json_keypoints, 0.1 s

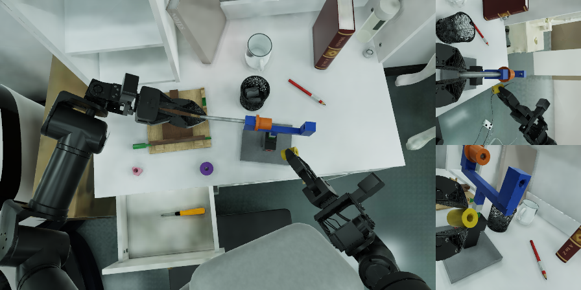R 329 -177 151, 83 29 -47, -24 -57 -78, 30. L 437 59 230, -20 -92 -34, -98 21 0, 10. Camera 201 41 1003, 20 -2 -98, -10 -99 0
{"right": {"points": [228.9, -212.4, 207.1, 334.8, -162.9, 170.3, 322.9, -191.3, 131.3]}, "left": {"points": [461.2, 169.3, 270.1, 423.0, 62.0, 229.5, 452.0, 55.8, 229.5]}}

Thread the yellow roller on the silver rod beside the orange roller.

{"right": {"points": [232.2, -211.0, 229.9, 334.9, -170.6, 181.8, 328.6, -179.4, 165.0]}, "left": {"points": [461.5, 169.6, 270.3, 427.9, 61.3, 229.8, 447.5, 57.1, 229.8]}}
